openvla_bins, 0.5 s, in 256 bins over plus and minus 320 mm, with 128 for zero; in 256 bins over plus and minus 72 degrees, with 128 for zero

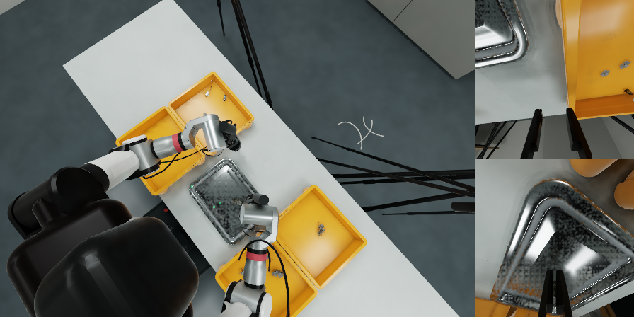R 35 217 940, 0 18 98, -35 92 -17, 3. L -15 -87 946, 9 8 99, -52 -85 12, 31. Camera 1019, 0 -18 -98

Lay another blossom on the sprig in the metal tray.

128 128 128 128 128 128 0 103 91 143 121 119 84 164
